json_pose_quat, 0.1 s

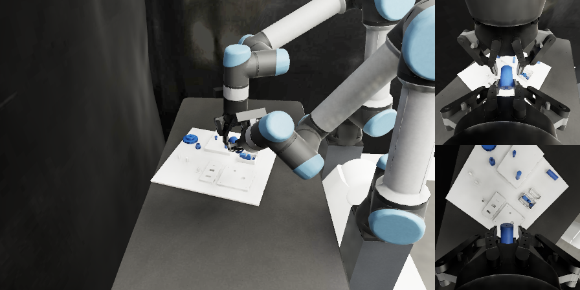R 448 60 164, -1 0 -100, -91 -42 1, 51. L 432 98 158, 31 -67 -67, -91 -42 0, 31. Camera 441 1030 771, 5 -84 -55, -100 -7 0
{"right": {"position": [0.448, 0.060, 0.164], "rotation": [0.003, 0.843, -0.538, -0.001], "gripper": 0.051}, "left": {"position": [0.432, 0.098, 0.158], "rotation": [0.219, 0.771, -0.492, 0.341], "gripper": 0.031}}

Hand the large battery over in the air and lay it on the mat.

{"right": {"position": [0.461, 0.033, 0.192], "rotation": [0.001, 0.843, -0.539, 0.001], "gripper": 0.050}, "left": {"position": [0.433, 0.103, 0.166], "rotation": [0.218, 0.771, -0.492, 0.341], "gripper": 0.000}}
